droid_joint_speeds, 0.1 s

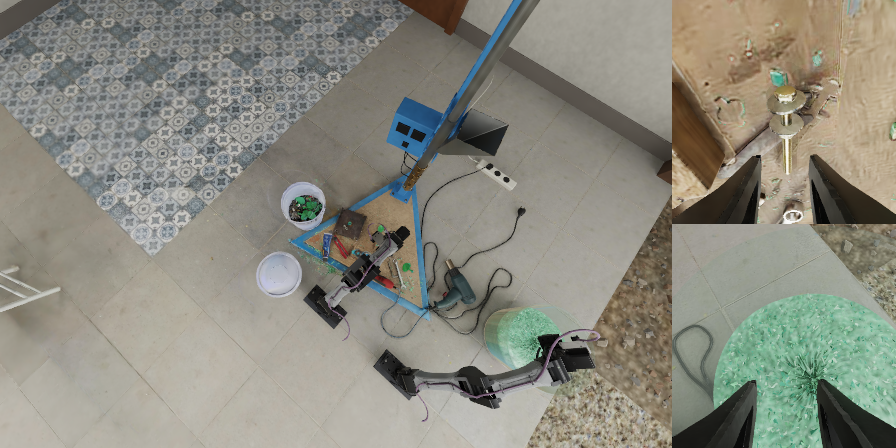R joints -31 130 137 -55 0 0, 503 -534 262, 57 -34 -74, -51 -86 0, 36. L joints -6 124 88 -53 0 -89, 401 184 34, 1 -1 -100, 99 -12 1, 28. Camera 79 228 1362, 19 17 -97, 66 -75 0

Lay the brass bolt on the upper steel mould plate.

[0.00, 0.00, 0.00, 0.00, 0.00, 0.00, 0.60, 0.00, 0.03, -0.07, 0.10, 0.00, 0.00, 0.68]
